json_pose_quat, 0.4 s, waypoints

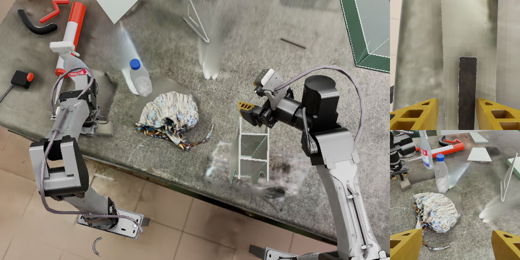R 381 -24 358, 38 82 -43, 92 -40 5, 60. L 273 476 43, -11 31 -94, 99 14 -7, 32. Camera 52 34 1051, 29 7 -96, 24 -97 0
{"right": {"position": [0.381, -0.024, 0.358], "rotation": [0.274, -0.700, -0.475, -0.457], "gripper": 0.060}, "left": {"position": [0.273, 0.476, 0.043], "rotation": [0.144, -0.650, -0.742, -0.083], "gripper": 0.032}}

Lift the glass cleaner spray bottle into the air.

{"right": {"position": [0.381, -0.024, 0.359], "rotation": [0.274, -0.701, -0.475, -0.456], "gripper": 0.061}, "left": {"position": [0.284, 0.488, 0.090], "rotation": [0.107, -0.704, -0.683, -0.162], "gripper": 0.038}}
